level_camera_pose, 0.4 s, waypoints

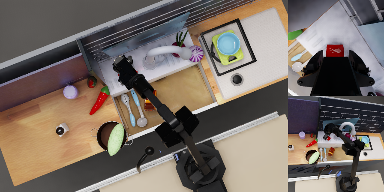R -67 1248 183, -1 100 1, 28 -1 96, 54. Camera 1278, -1 100 8, 100 1 0
R483812296499600501528499596054

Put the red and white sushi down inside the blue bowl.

R484812295500600500528500596026
